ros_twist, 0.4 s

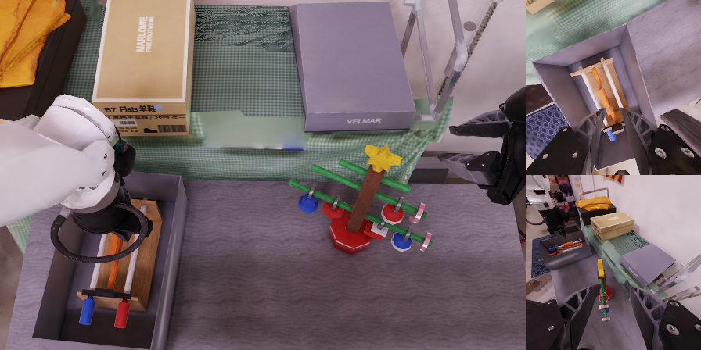R 370 -232 253, 40 59 -70, 84 -54 3, 45. L 325 219 65, 0 -2 -100, -43 -90 2, 31. Camera 24 3 876, 44 0 -90, 1 -100 0

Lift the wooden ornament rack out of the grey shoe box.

right_twist: {linear: {x: -0.034, y: 0.001, z: -0.016}, angular: {x: -0.09, y: 0.08, z: 0.12}}
right_gripper: {position: 0.044}
left_twist: {linear: {x: 0.000, y: 0.001, z: 0.001}, angular: {x: 0.01, y: -0.01, z: 0.40}}
left_gripper: {position: 0.030}
